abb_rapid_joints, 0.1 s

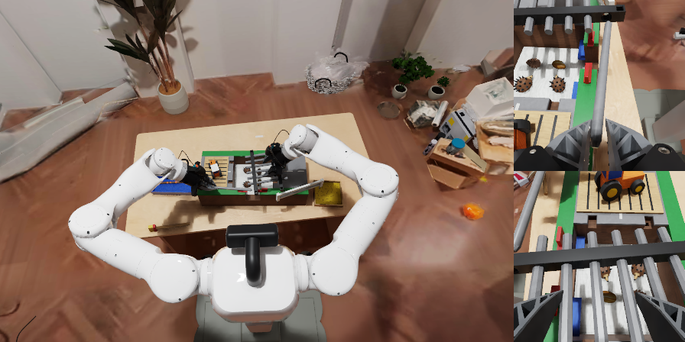R joints 12 -49 -26 -83 61 21 50, 477 -54 204, 3 59 -81, 100 -5 0, 65. L joints -14 -26 30 -94 -54 7 -59, 407 161 202, -2 -67 -74, -100 1 1, 9. Camera -173 -20 1273, 52 0 -86, -4 -100 -2
T_ROB_R: MoveAbsJ [12.1,-49.2,-25.6,-83.3,61.4,20.7,50.2], vmax, fine, tool0;
T_ROB_R: g_MoveTo 65.0;
T_ROB_L: MoveAbsJ [-14.3,-25.7,29.9,-93.9,-54.1,6.7,-59.3], vmax, fine, tool0;
T_ROB_L: g_MoveTo 9.4;

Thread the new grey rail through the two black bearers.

T_ROB_R: g_MoveTo 47.4;
T_ROB_L: MoveAbsJ [-14.5,-24.9,30.1,-94.2,-53.7,6.2,-60.0], vmax, fine, tool0;
T_ROB_L: g_MoveTo 0.0;
